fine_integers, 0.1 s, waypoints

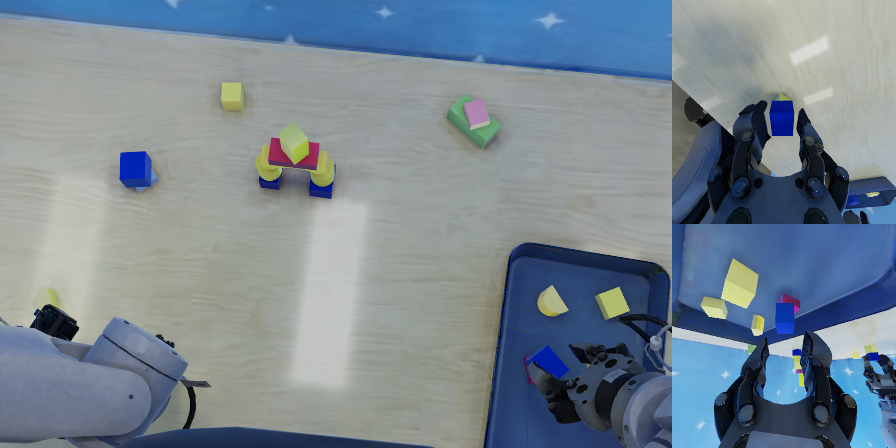R 294 -236 76, 29 31 -91, -74 67 0, 45. L 222 215 49, 7 15 -99, 92 -39 0, 37. Camera 197 -4 1020, 23 3 -97, 14 -99 0
29367,-23596,7642,-11042,24959,2441,4482,22197,21516,4900,-25389,-16786,-2200,3745

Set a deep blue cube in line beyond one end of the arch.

29399,-23508,7666,-10944,24955,2435,4494,23323,20661,6900,-25309,-16790,-2168,1120
